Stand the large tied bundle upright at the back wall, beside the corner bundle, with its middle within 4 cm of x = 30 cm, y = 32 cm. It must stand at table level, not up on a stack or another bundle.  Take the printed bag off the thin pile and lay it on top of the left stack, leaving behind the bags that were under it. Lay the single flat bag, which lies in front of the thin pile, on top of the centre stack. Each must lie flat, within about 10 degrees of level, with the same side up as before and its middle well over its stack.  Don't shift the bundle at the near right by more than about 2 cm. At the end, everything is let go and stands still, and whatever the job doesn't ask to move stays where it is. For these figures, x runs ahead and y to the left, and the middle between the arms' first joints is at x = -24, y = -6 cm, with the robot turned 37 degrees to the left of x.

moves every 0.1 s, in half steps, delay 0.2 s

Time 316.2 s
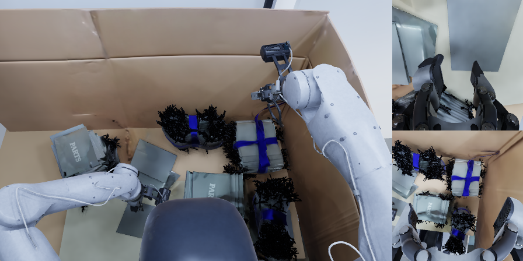C562 R553672374491583555598498518119e581621263 L448784322511599498475501403038e395667287

L502512510
L500510510
L502510510
L502510510
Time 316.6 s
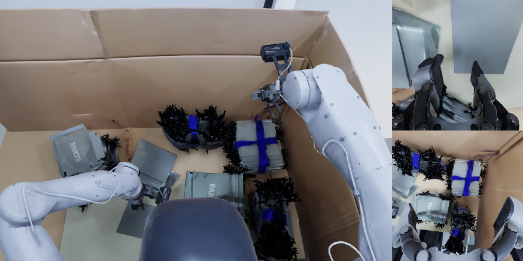C562 R553672374491583555598498518119e581621263 L448787324512599498474501403038e397669288

L502508508
L501504504
hold
hold
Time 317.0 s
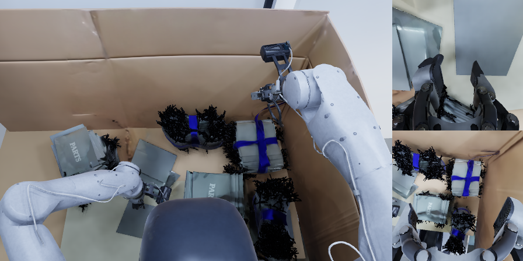C562 R553672374491583555598498518119e581621263 L449788325512599497474501403038e398671289

hold
L506526501498500492540
L512546499497500486540
L505544497497500488529
L506534499498500490510
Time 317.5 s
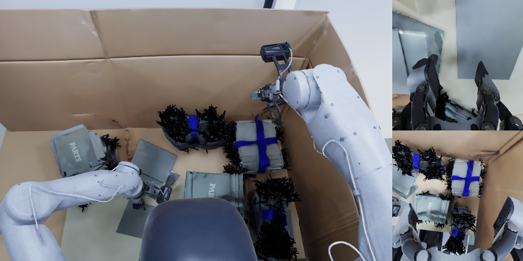C562 R553672374491583555598498518119e581621263 L450791325516599497474501403061e398673290

L504530501498498492500
L504528499499500494500
L504524499
L502514501501500498500
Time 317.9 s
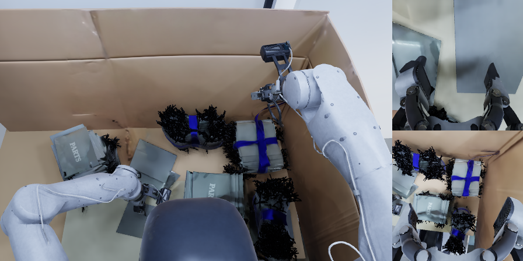C562 R553672374491583555598498518119e581621263 L451799325522597495474501403080e398679290

L500510502e495516495
L500512502e495516497
L498514500
L498514500
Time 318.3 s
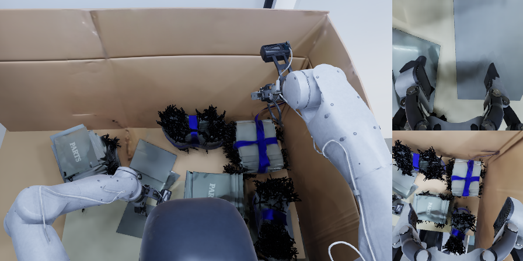C562 R553672374491583555598498518119e581621263 L452802325524597495474502404080e399682290

L500512502
L500510500
L500504502
hold
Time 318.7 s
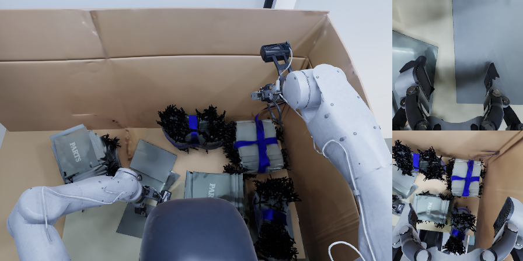C562 R553672374491583555598498518119e581621263 L451804324524597495474502404080e399684290

hold
hold
L500500500500498500460
L500500500500498500460
L500500500500500500460
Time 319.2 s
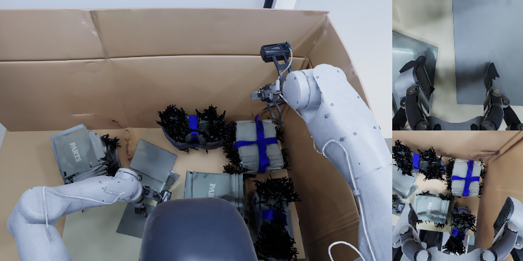C562 R553672374491583555598498518119e581621263 L451805325524597496474502403074e399684290

L500500500500500500460
L500502500500500500465
L498502499500500500480
L498502499500500500493
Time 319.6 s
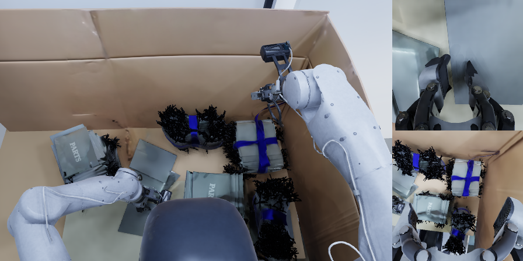C562 R553672374491583555598498518119e581621263 L452805325524597496474502403014e399684290

L500500500500500500493
L500500500500500500493
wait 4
L500480498500498502493
L499458496501498504493
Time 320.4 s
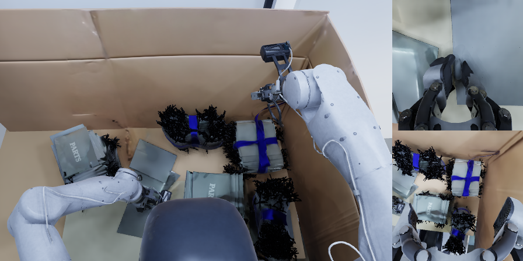C562 R553672374491583555598498518119e581621263 L451805325524597496474502403009e399684290

L500444502503498505493
L501440504503498505493
L506436507503498503493
L507434511503496503493
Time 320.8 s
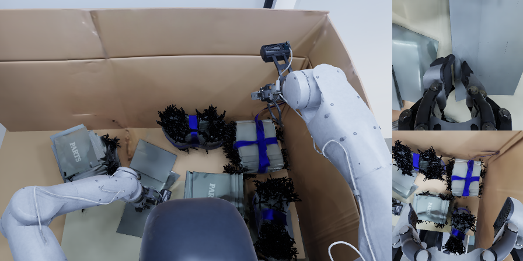C562 R553672374491583555598498518119e581621263 L451797324520598497476502403009e397679289

L507432513503496505493e485472487
L505432511503498505493e484474485
L509430510503498503493
L507430511503496505493
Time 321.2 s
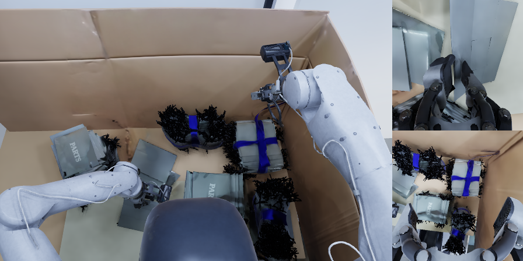C562 R553672374491583555598498518119e581621263 L451786324516599498478501402009e394673287

L507430513505496505493
L507432513505498505493
L507432511503498505493
L507432511503498505493
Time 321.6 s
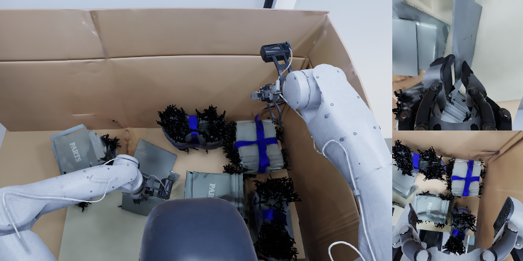C562 R553672374491583555598498518120e581621263 L452772326512599500481502402009e393665285

L506458509e496486493
L503484505e495502495
hold
hold
